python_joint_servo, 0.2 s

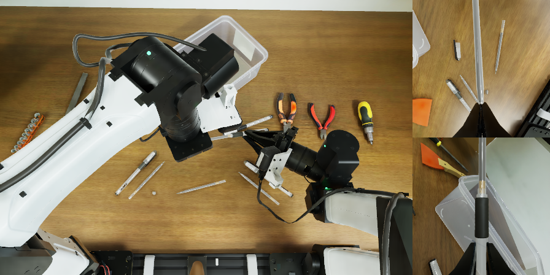R joints 0 85 10 60 -59 -64, 275 -104 142, 50 86 -14, 61 -23 75, 10. L joints -45 98 97 -85 2 23, 228 25 224, 3 -8 -100, -92 -40 0, 1. Camera 39 -1 747, 36 -1 -93, 1 -100 1
right.servo_j([-0.007, 1.491, 0.173, 1.040, -1.022, -1.112])
right.gripper.move(0.010)
left.servo_j([-0.778, 1.709, 1.689, -1.477, 0.037, 0.393])
left.gripper.move(0.001)

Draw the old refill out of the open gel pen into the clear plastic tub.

right.servo_j([-0.009, 1.496, 0.172, 1.038, -1.022, -1.116])
right.gripper.move(0.000)
left.servo_j([-0.729, 1.611, 1.642, -1.511, 0.034, 0.467])
left.gripper.move(0.000)
